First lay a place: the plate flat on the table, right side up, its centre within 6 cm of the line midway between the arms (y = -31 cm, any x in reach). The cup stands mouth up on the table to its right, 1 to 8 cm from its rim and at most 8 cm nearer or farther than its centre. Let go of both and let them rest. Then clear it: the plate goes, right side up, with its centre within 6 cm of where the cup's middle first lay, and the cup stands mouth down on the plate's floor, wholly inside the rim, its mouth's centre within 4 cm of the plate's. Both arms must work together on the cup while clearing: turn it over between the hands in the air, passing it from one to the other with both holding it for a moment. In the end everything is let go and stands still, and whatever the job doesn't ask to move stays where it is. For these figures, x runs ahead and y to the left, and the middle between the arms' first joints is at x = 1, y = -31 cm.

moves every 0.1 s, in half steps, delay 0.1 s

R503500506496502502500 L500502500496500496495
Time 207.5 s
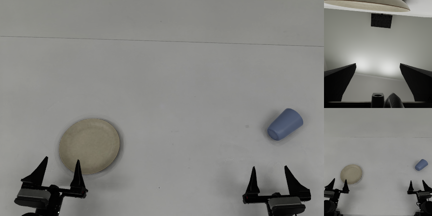C559 R575702324496496600400496495088 L435696327512492599401508513088

R506500511492506503500 L499506501491498492495
R514496521485512508500 L497510500482498484493
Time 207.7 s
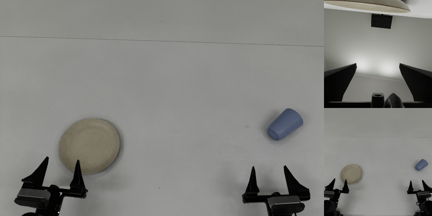C559 R575704325496499600400496496088 L435696327513494599401510513085

R521482527481518512500 L494514500478496477495
R526472534479522514500 L493518499473494473493
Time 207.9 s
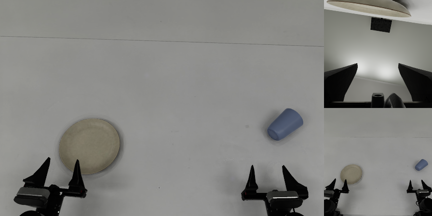C559 R577707327499508600400494500088 L435697327512499599402516512081

R526474537478522515500 L492522500470494470495
R527478538475522515500 L492522500469494469493
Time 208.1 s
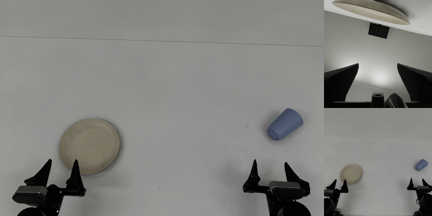C559 R579706330506517598401490507088 L434699327511507599404525509076

R527482538472522516500 L494522500469494469495
R526484537472524516500 L497520500470496470493
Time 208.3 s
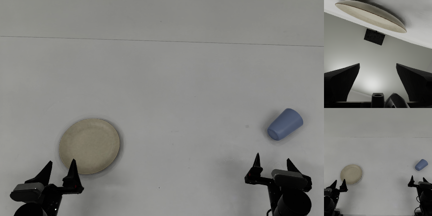C559 R581706333511528595402487515088 L434701327509516598406535503072

R526486537472524516500 L496520499470496470495
R525488538472524516500 L497520497470496470492
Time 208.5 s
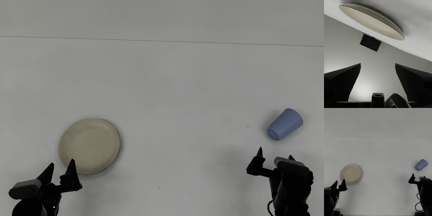C559 R583706337516539591404485524088 L433703327509524597410543498068

R526488540470524516500 L499518499469496469494
R527488538470524516500 L499518499469496469493
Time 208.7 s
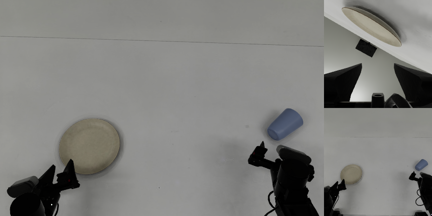C559 R585706341520549585407483532088 L433705327511533594415551492063

R527488535471524514500 L499518499471496469495
R526490537471524514500 L499518499471496469493
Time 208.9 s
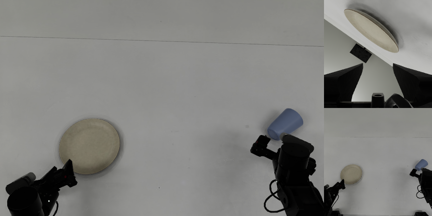C559 R588706344523559577410483540088 L432707327513541590420558485059

R526492537470524513500 L499518499470496470495
R526492534470524513500 L499516499472498472493
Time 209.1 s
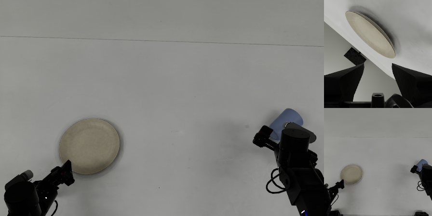C559 R590706348525568569414483548088 L432709327516549586427564477055

R526492534470524513500 L500516497473498470495
R526494534468524514500 L500516497471496469492
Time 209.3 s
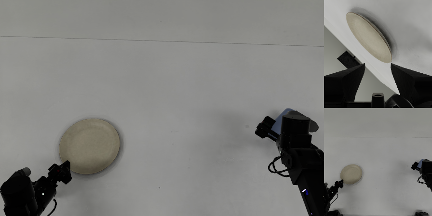C559 R592707351527576559418485556088 L432710326519555581433568470050

R526494534468522514500 L500514500470496470494
R523496531468522514500 L499514499472496472493
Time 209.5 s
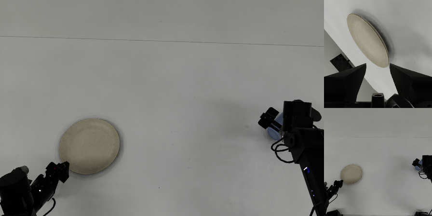C559 R595707355527583549423488563088 L431712326524561576441571462045

R518496527472520513500 L499512499476498476495
R514498518479514508500 L501508499482498481500
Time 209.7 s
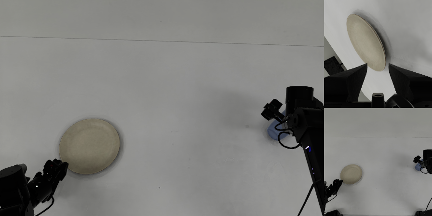C559 R597707358526589538428491569088 L431714326528565570448572454041

R512496514483512507500 L500506500486498485500
R511494515486510506500 L500504500488498486500
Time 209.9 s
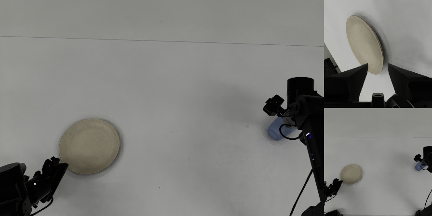C559 R598707360525592531431494572088 L431715326532568567452572450040

R509494514488510505500 L497504500489500488500
R508494512488510505500 L499502501491500489500
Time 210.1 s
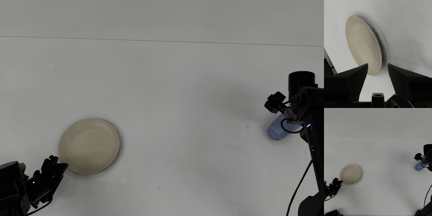C559 R599707361524594526433496575088 L431715326534569564456572446040

R506494511489508503500 L500502500493500493500
R508496510489508503500 L500502500493500493500
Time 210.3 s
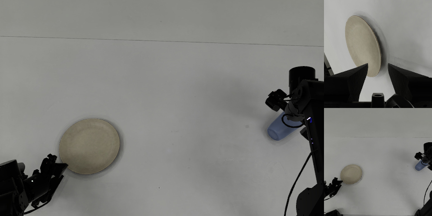C559 R599707363523595522435498576088 L431716326536570562458572444040

R509496511489508503500 L497502500491500489500
R506496508493506502500 L499502501494500492500
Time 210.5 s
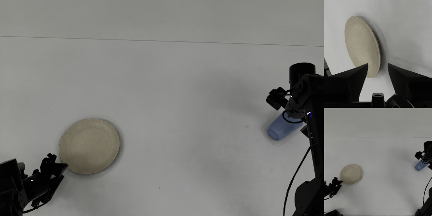C559 R600707364522596518437500578088 L431716326538570560461571442040

R503496503
R501494501
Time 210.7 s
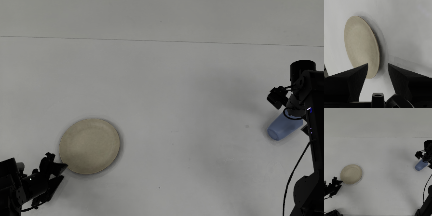C559 R601707364522596516438501579088 L431717326539571559463571440040

R502494504
R502494504
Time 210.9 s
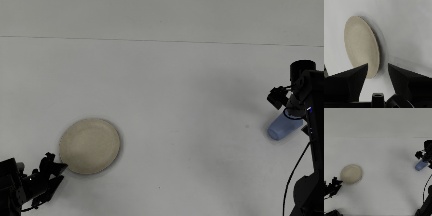C559 R601707364522596515438501579088 L431717326539571559463571440040

R501496501
hold
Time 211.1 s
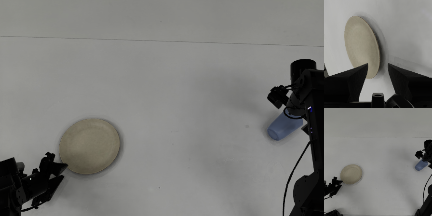C559 R601706364522596516438501579088 L431717326540571559463571440040

hold
hold
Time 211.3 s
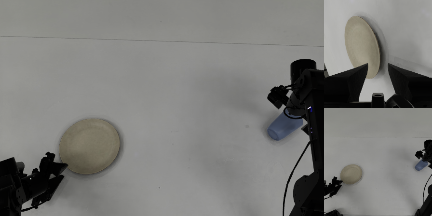C559 R601706364522596516439501579088 L431716326540570559462571440040

R501510501496500504500 L502508504
R501522501492500509500 L505514510
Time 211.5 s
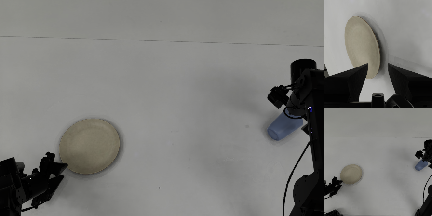C559 R601706364521596515439501579088 L431717326540570559462571441040

R501546501485500519500 L510526519
R500558500482498526500 L510536525
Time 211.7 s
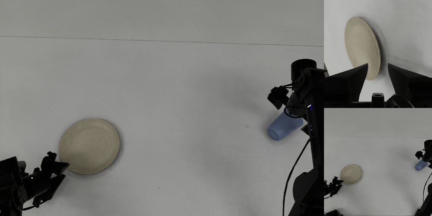C559 R601709365518598512439502579088 L432718327541570558461571441040

R500558500484498523500 L508528526
R499548499488498516500 L507518525
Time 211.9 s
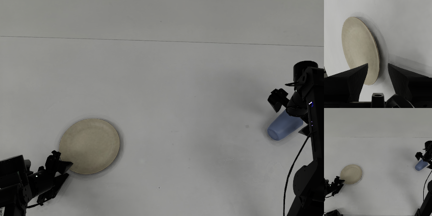C559 R602715365511599506440502580088 L433721329541570558461571441040

R496528502495498509500 L505510518
R497516500 L502510507
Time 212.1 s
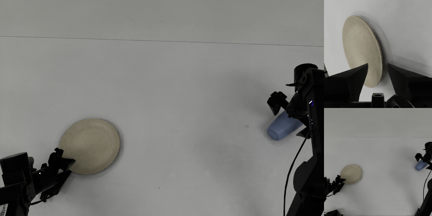C559 R602719365507600503440502580088 L435721332541569559461572442039

R497506500501498501460 L499512501496496502461
R499504499501498501460 L497512497496496502461
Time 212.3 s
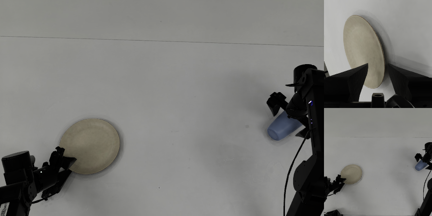C559 R601720365506600502439502580081 L435722332541570559461572442032

R500500500501498501460 L499508499499496501476
R499500499501498501460 L500502500500498500493
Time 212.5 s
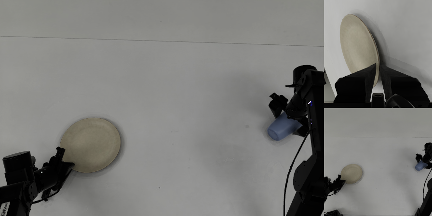C559 R601721365506600502439502579068 L435723332540570559461571441007

R499498499501498501460 L497504500500498500493
R499498499500498503460 L497502500500498500493
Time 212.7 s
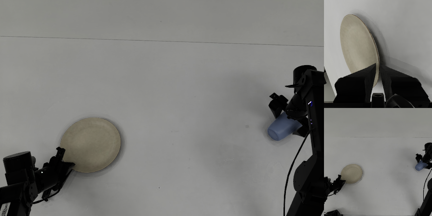C559 R601721365506600503439501579068 L435723332540570559462571441008

R500490500506496497490 L497492500501498499493
R500480500511494494490 L497482500506498497493
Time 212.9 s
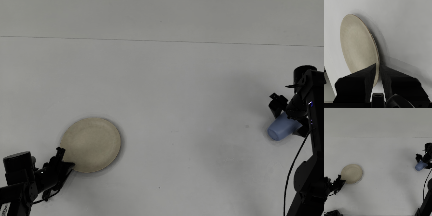C559 R601721365505600503438501579068 L435723332540570559462571441008

R502464504522490488490 L500464500511500494493
R502454507528488484490 L503448503514500491493
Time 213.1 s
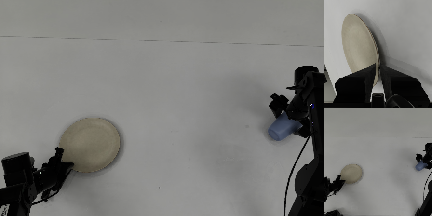C559 R601718364507599508437499578068 L434721332540569561463572442007

R503458508525488485490 L504450504514502491493
R503468508521490486490 L506458503512502489494
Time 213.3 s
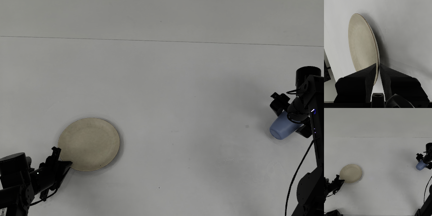C559 R601714364511598516434495575068 L434718332540566563465575444007

R503486506511494491490 L507470504510504492494
R502494507504498496490 L507478504508504494494
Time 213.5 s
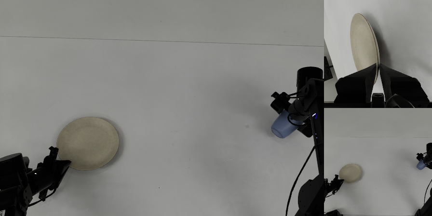C559 R601711365514597522432493573068 L434716332541564564466576445006

R502498504 L506482505507504495494
L506484505506504497494
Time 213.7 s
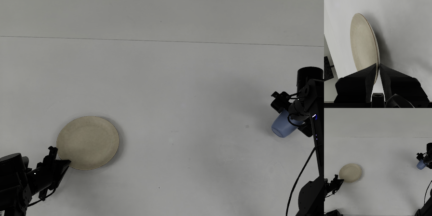C559 R601711365514596523431493572068 L434715332542564565467577445006

L507484504506504497494
R502500504 L506484505506504497494
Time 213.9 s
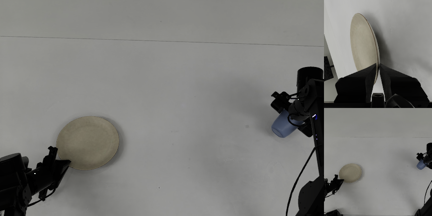C559 R601711365514596523431493572068 L434715332542564565467577445006

L506488505506504497494
L503492503
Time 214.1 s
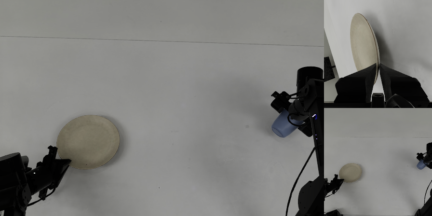C559 R602711365515596523431493572068 L434714332543563565467578447006

L500496503
hold
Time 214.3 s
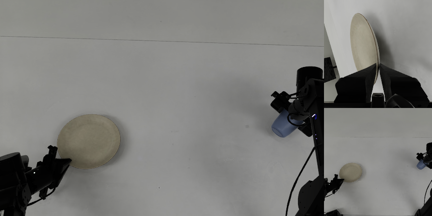C559 R602711365515596523431493572068 L435713332544562565468579447006

hold
hold
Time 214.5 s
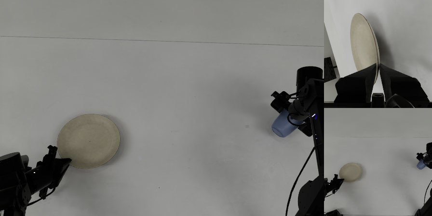C559 R602711365515596523431493572068 L435713332544562565467579448006

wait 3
R490498499506498497490 L510498501
R481496497511496494490 L517498502500502500494
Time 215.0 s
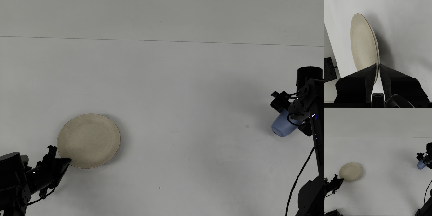C559 R601711365515596523431493572068 L435713332544561565467579448006

R463490493521490489490 L532502507499504501494
R454484494530488484490 L543506509499504501494
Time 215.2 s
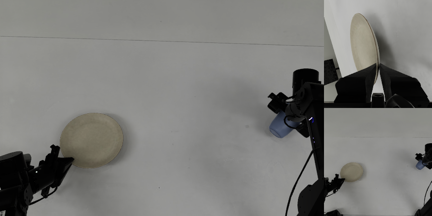C559 R599711365517595527429493570068 L438712333546561565466579450006

R445480496536486481490 L552504511497506500494
R445480499537486480490 L554506511497506500494
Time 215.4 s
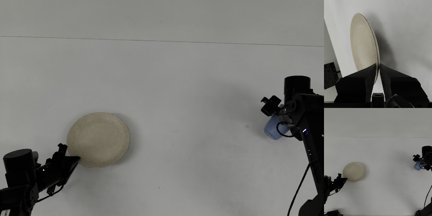C559 R594710363520591537425490566068 L443712334548561563464579451006

R445480499539484478490 L556506513497504500494
R445480499540484479490 L556502515500504500494
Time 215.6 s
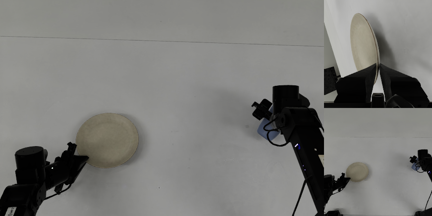C559 R588709363524584548421488560068 L449713334551561561462579452006

R443476497540486479490 L555502517499504501494
R443476497540486479490 L555500520500504503494
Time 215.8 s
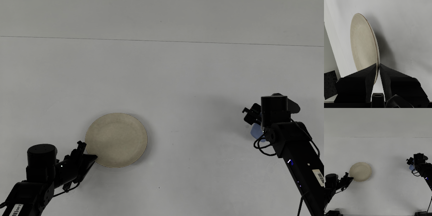C559 R582708362526576559417487554068 L455713335553562558460579453006

R442480496540486479490 L555498520501504501494
R443482494540486479490 L556498518501504501494
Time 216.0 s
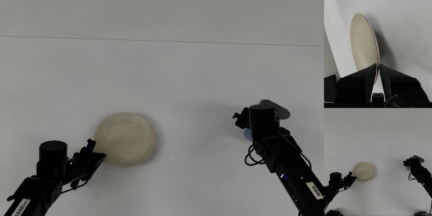C559 R576707361528567569413487548068 L461713336555562556458578454006

R440486495540484479490 L556498518501504501494
R440488495540484479490 L556498518501504501494
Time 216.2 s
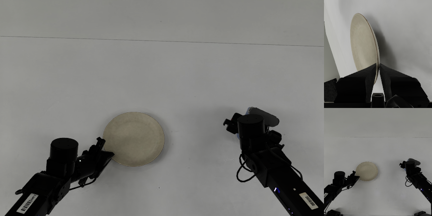C559 R570706360528557578410488541068 L467714337557562554456578455006

R437490495541484481490 L553504518501502501494
R436488493541486481490 L552506520500502503494
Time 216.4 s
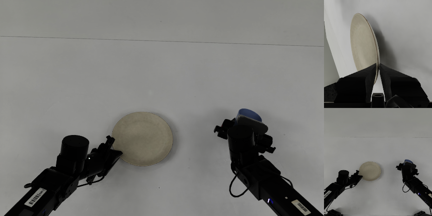C559 R563707359526545585407490534068 L473714338558563552455578457006

R437488492540486482490 L548518519497500506494
R439490490539484481490 L543528518495498509494
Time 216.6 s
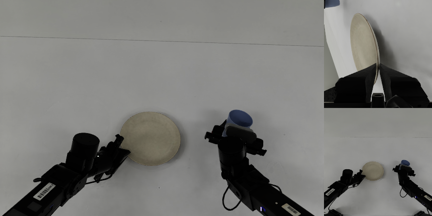C559 R557707359524533591404492528068 L479715339559563550453577457006

R446498492537486482490 L533536514493494510494
R450504493537486482490 L526538513492494512494
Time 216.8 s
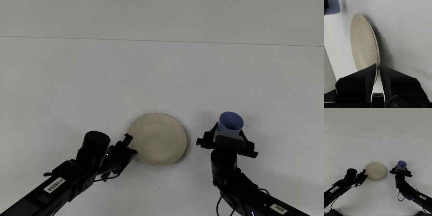C559 R551707358520521596402496522068 L483717340559566548451575457006

R468510493530490487490 L513536509492492512494
R481508494524492492490 L503538503491492513494
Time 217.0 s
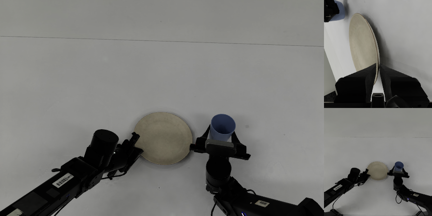C559 R546710357517511598402500517068 L487719342559566547450575457007

R493504496515494498490 L493536499492492512494
R496502496510496498490 L489532498492492512494
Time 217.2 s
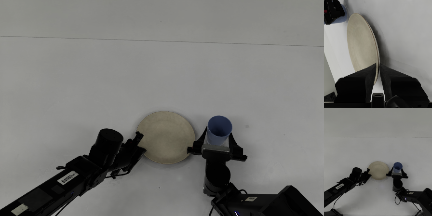C559 R545711357516504599401501516068 L489720342558567547450574456007

R496502496504496498521 L486530495492492512520
R498502496501496499521 L483528495493492510520
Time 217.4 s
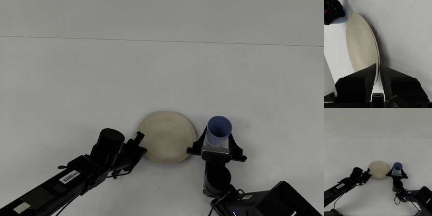C559 R545710357516501599401500516069 L490720343557568546449574456009

R498504496499496499517 L483522495495494509514
R498504496 L484518497496494507500
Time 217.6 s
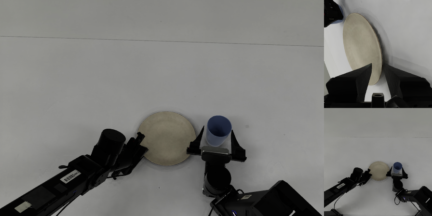C559 R544710357516500599401500516086 L489721342557569546448573455025

R498502485 L480510493496494507500
R496498475 L480498490496496507500
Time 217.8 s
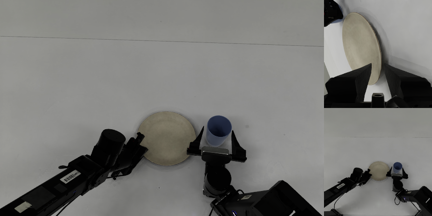C559 R545711357515501599401501515087 L489722342556569546448572454025

R492494458 L477478484503502508510
R493492445499500501500 L474464482509508511510
